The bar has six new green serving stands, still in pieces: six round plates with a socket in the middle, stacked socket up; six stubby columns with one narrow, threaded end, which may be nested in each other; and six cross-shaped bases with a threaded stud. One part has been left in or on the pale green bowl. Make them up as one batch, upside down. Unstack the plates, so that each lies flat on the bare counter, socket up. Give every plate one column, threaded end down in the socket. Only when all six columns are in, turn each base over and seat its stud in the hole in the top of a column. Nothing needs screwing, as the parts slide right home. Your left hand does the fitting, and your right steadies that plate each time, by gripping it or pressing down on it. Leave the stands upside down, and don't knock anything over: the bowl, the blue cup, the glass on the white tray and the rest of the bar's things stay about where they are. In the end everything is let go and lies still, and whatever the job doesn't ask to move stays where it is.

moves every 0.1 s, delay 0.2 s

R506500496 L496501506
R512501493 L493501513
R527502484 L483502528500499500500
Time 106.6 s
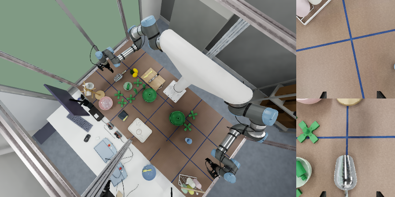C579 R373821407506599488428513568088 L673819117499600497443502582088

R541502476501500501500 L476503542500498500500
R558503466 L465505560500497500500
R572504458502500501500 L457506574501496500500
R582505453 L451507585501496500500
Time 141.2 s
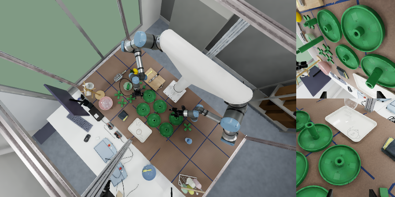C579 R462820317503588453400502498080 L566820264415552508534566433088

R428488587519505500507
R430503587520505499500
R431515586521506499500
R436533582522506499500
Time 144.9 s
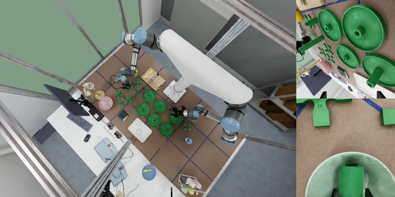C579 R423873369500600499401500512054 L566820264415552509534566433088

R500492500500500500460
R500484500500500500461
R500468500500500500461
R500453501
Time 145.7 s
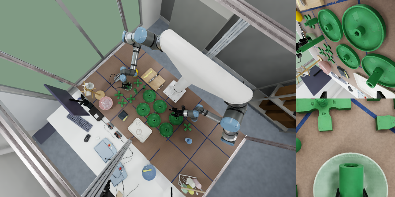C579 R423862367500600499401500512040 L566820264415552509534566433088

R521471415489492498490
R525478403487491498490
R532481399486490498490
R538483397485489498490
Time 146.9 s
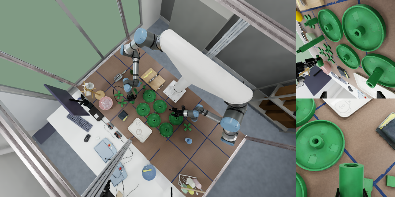C579 R453845301510593465401504484040 L566820264415552509534566433088

R594483439483488497490
R597483445483488497490
R601483453484488497490
R604483458484488498490
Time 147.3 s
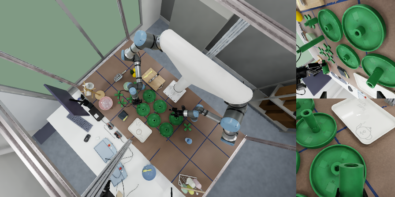C579 R472842287515588455403504475040 L566820264415552509534566433088

R607482465484489498490
R609482471484489498490
R611483478485489498490
R612483483485489498490
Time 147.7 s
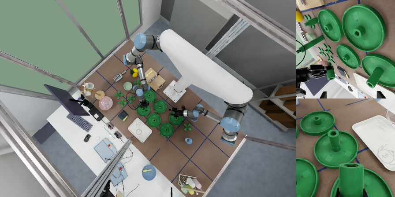C579 R500838276522580444407501464040 L566820264415552509534566433088

R612484489486490498490
R613484493486490498490
R607486495487491498490
R602488496488492498490
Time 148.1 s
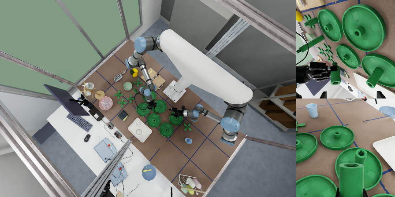C579 R527835272528573437410497456040 L566820264415552509534566433088

R580496492491494498490
R561504488494496499490
R538507489497497499490
R522506492
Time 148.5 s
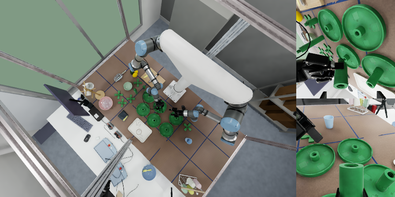C579 R547833270533567434412495452040 L566820264415552509534566433088

R511504495
R505502498
R502501499
hold
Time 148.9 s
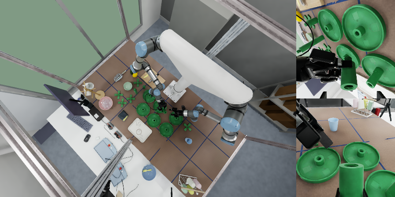C579 R552835268534566433413495451040 L566820264415552509534566433088

hold
hold
hold
L493505501500500500472
L486510502500500500472
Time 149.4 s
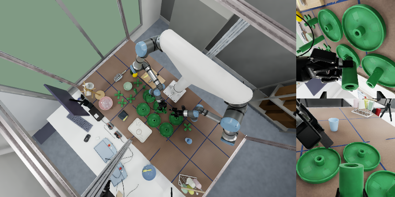C579 R552835268534566433413495451040 L566820264415552509534566433088

L475517503500500500472
L467521504
L464523504500500499487
L464522504
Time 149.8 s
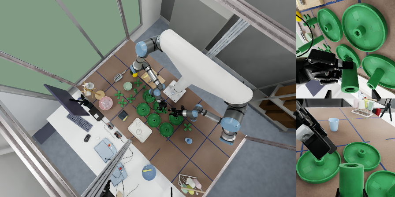C579 R552835268534566433413495451040 L561823265415552509534566433060

L470518503
L477514502
L485509501
L491505500
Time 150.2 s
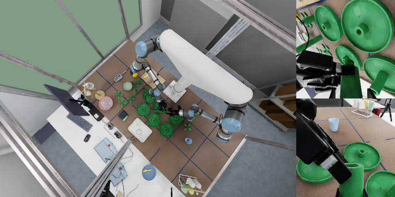C579 R552835268534566433413495450040 L554828266415552509534566433060

L495503500500500500460
L498501499500500500460
L499500499500500500460
hold
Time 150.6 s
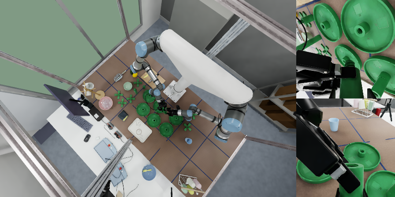C579 R552835268534566433413495450040 L552829266415553509534566433060

L501499500500500501460
L501500500500499500460
R500499500499500500523 L501500500500499500460
R500499500499500500523 L501500500500499500460
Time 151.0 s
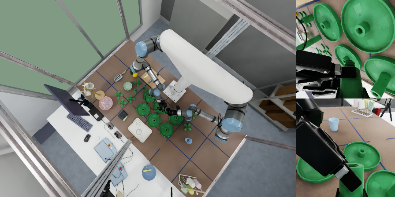C579 R552835268534566433413495451040 L552829266415552509534566433041

R500499500500500500523
R500500500500500500523
R498495505500500500519 L504506494
R495491509 L507512489
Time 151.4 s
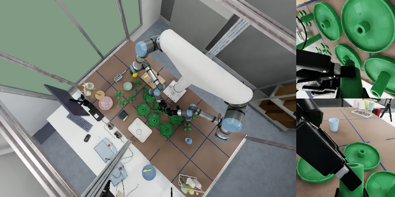C579 R552834268534566433413495450061 L552829266415552508535566433041

R495485517500499500460 L520516482495506495490
R496482524500498500460 L533518475489511490490
R516501512501494500460 L555519468479520481490
R535522499502490499490 L573518463471528474490
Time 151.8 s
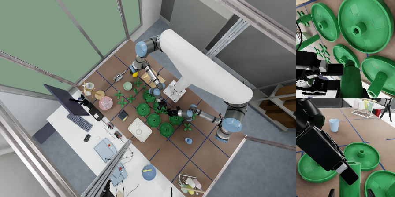C579 R551831272535566433414494450055 L556833262418556509534562429041

R554543485503487498460 L589518459464534468490
R566556474503484498469 L599518456460538464490
R573563469503483498478 L597522457461537464490
R576567467502483498478 L592526460464535465490
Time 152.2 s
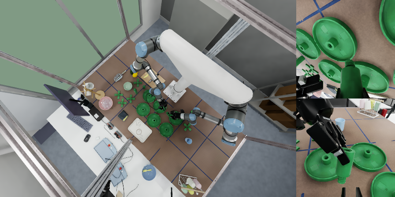C579 R561839269541567438419496442016 L576838252436577508525531408041

R575569466502484498490 L568532470474526474490
R573571467502485498500 L545536480483517483490
R560569471502488498500 L525531489491510491490
R548566475502492498500 L513525495496505495490
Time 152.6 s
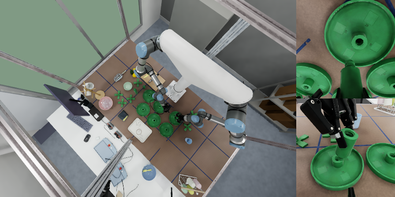C579 R577854262549567444426498433000 L593844244456590500507504400041

R532553482501495499500 L506518497498503498490
R521541488501497499500 L502511499
R513526493 L501506500
R508515497 L500503501
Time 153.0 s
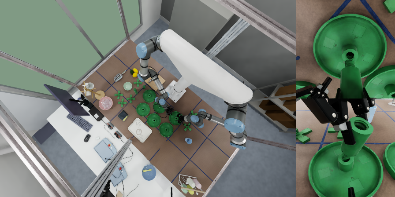C579 R587869256553567448431500428000 L596849243459591499503500400041

R505508499
R503504500
R503501500
R502500500
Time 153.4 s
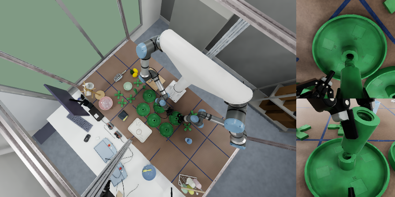C579 R588873255554567449431500428000 L596850243459591499503500400041

R502500500
hold
hold
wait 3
R504501500
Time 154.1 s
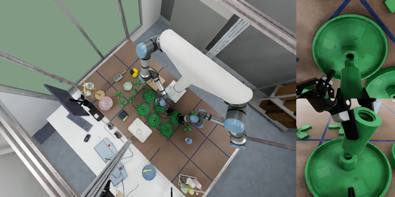C579 R589873255554567449431500427000 L596850243459591499502500400041

R508502499
R508503499
R506503499
R503504499 L502502499
R501504499 L505504499
R500504499 L506506498
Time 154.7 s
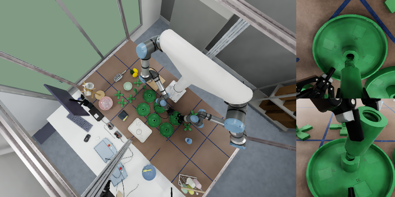C579 R591874255555567449432501427000 L596850243459591499502500400041

R499503499 L507508498
R499503499 L506509499
R499502499 L504509499
R499502499 L501508500
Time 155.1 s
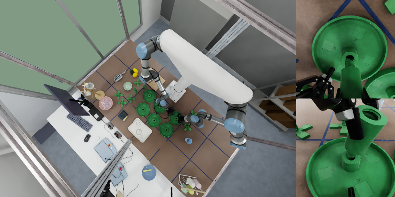C579 R591874255555567449432501427000 L597851243459591499502500400041

R499502499 L499507500
R499503499 L497506500
R499503499 L495505500
R499503500 L497505500500500501490
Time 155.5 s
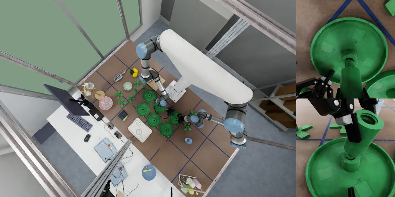C579 R591874255555567449432501427000 L597853243459591499502500400041

R499503500 L499505500500500503490
R499503501 L502504500500500507490
R499503501 L505504500499500510490
R499503501 L509505500499500513490
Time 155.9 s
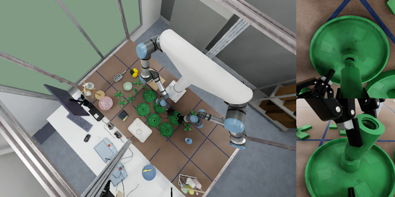C579 R592874254555566449431500427000 L596854243458591499502500400041

R499503501 L512506500499500516490
R499503501 L513507500499500518490
R499503501 L514509500499500519490
R498503501 L513510500499499517490
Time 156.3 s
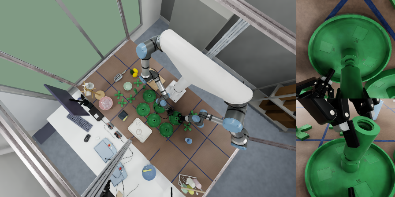C579 R592874254555566449431500427000 L598855243446584498502500400041

R498503501 L512511500499499515490
R498503501 L509510500499499510490
R498503501 L506510500500500506490
R498503501 L504507500500500503490
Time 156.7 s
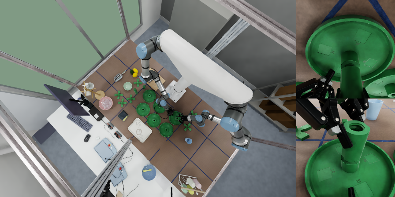C579 R592874254555566449431500427000 L601857243435576498503499400041

R498503501 L503505500
R498503501 L502504500
R498503502 L502502500
R498503502 L501502500
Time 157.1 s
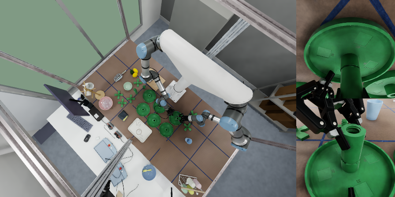C579 R592874254555566449431500427000 L601859243434575498503500400041

R498503502
R498503502
R498503501
R498503501
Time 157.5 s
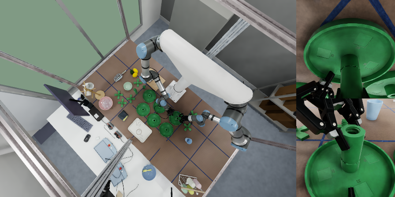C579 R592874254555566449431500427000 L601859243434575498503500400041

R498503501
R498503502
R498503502
R498503502
R498503501 L501501500500500500520
R498503501 L501500500500500500520
R498503501 L503493500500500500520
R498503502 L505486500500500500520
R496495504 L505469501503499500515
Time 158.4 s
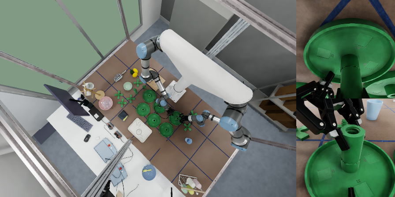C579 R592874254555566449431500427000 L602859243434575498503500400052

R494487506 L503454502506497501500
R485472512501501501540 L479447507520489504500
R477457517501501502540 L455444511532482507500
R457452528504502504540 L432445515545476509528
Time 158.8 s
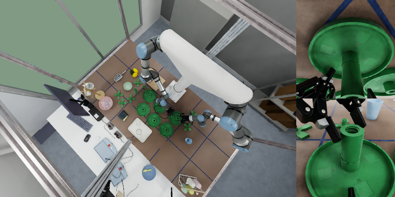C579 R591873255554567449431500427000 L602852244434575499504503400060

R439452539507504506540 L415445519553473510528
R424454548510505508540 L406446520558474509528
R415455553512506509540 L402447520560476508528
R409456556513506509540 L400446520560479506514
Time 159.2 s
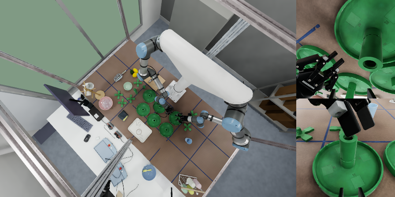C579 R580862262551571450430500429040 L586839248427568512522540411074

R407456558514506509540 L399446520560482505500
R406456559514507510536 L399446520558486502500
R406456560514507510520 L399446520557489501500
R406456560514507510510 L399446520556493498500
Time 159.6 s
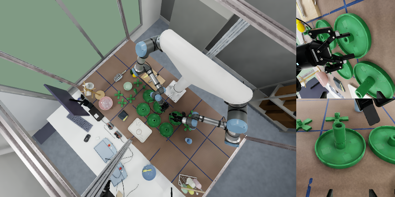C579 R559852275542579456426502433078 L562827254421553530533579447088

R406457560513507510508 L399447520554496497500
R406457560513507510500 L399447520552499494500
R406457560513507510500 L400447520549502492500
R406456560514507510500 L400446520546505490500
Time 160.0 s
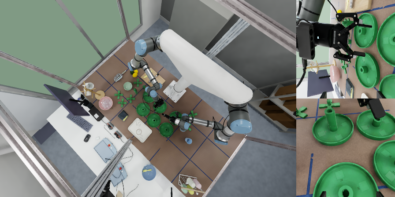C579 R534841291532588465422503438088 L534814260419534548537593496088

R406456560514507510500 L400446520544508488500
R406456560514507510500 L405451521538509488500
R407456560514506510500 L411455522533510488500
R407456560513506509500 L428467523523508491500
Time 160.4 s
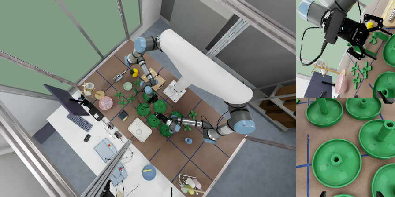C579 R511830305522594474418503443088 L510802265425521563546585527088

R408456560513507509500 L443478524515505494500
R408456560513507509500 L462486518509503496500
R408456560513507510500 L477492512505501498500
R408456560514507510500 L488495507
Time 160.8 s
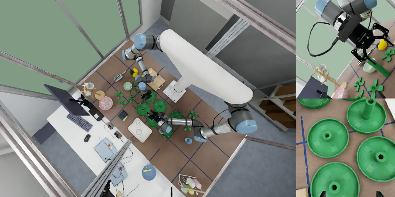C579 R491822318514597482415503447088 L496797270429516569553577537088

R408456561514507510500 L494497504
R417474555512506508500 L497498503
R425491550511506507500 L498498502
R447509537508504505500 L499498501
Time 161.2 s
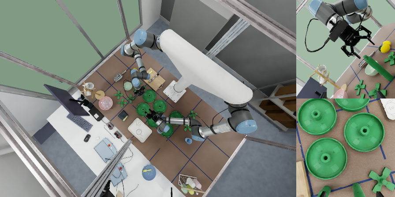C579 R466811334504600494412501453088 L493796272430515569554575538088

R465521525505503503500
R480520515503502502500
R489515508
R494508504
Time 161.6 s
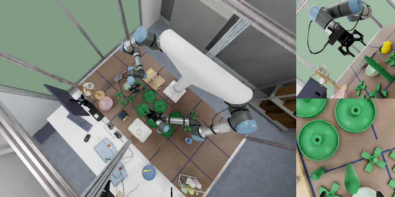C579 R456814341501600499411500455088 L493796272430515570554575538088

R497504502
R499502501
hold
hold
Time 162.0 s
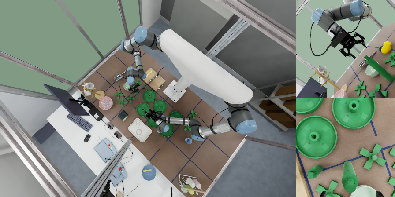C579 R455816341500600500411500455088 L493795272430515570554575538088

hold
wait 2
R500507500500500500472
R500515500500500500472
R500529500500500500472
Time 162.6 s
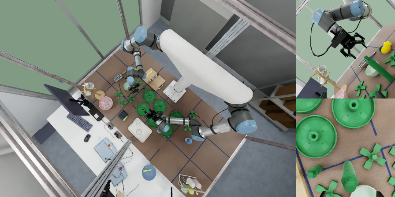C579 R455816341500600500410500456088 L493795272430515570554575538088

R500541500
R500544500500500500486
R500544500
R500536500
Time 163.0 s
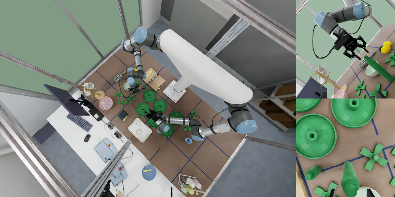C579 R455823341500600500410500456059 L493795272430515570554575538088

R500528501
R500518501
R500511501
R500506500500500500460
